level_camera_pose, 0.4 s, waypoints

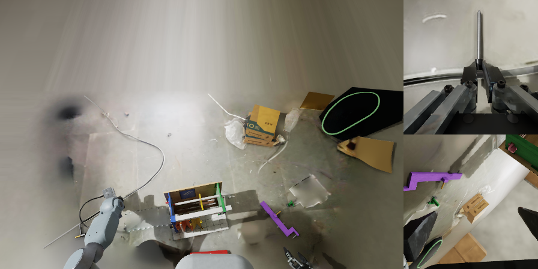R 378 1353 176, -30 49 82, -75 -65 12, 101. L -512 1552 464, -26 89 38, 89 7 44, 9. Camera 1564, -1 87 50, 100 2 0
R594838294470549582425435512101 L372888366474589538589507544009

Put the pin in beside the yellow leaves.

L372888366475589538589506545000
